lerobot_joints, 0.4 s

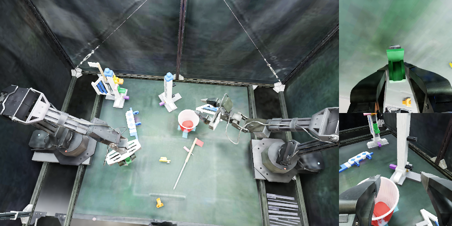R joints -25 -9 61 2 -44 -1, 184 -101 179, 44 87 -21, 89 -45 1, 60. L joints -8 -6 46 -12 43 -124, -69 200 55, -16 -11 -98, 58 -82 0, 22. Camera -229 14 984, 42 2 -91, 8 -100 1
{"right_j1.pos": -25.3, "right_j2.pos": -9.1, "right_j3.pos": 61.5, "right_j4.pos": 1.8, "right_j5.pos": -43.8, "right_j6.pos": -0.6, "right_grip.pos": 99, "left_j1.pos": -7.6, "left_j2.pos": -6.3, "left_j3.pos": 46.3, "left_j4.pos": -11.7, "left_j5.pos": 43.3, "left_j6.pos": -123.8, "left_grip.pos": 36}

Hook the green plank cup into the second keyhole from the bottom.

{"right_j1.pos": -25.3, "right_j2.pos": -9.1, "right_j3.pos": 61.5, "right_j4.pos": 1.8, "right_j5.pos": -43.8, "right_j6.pos": -0.6, "right_grip.pos": 100, "left_j1.pos": -5.9, "left_j2.pos": -9.8, "left_j3.pos": 43.5, "left_j4.pos": -10.2, "left_j5.pos": 47.0, "left_j6.pos": -120.3, "left_grip.pos": 0}
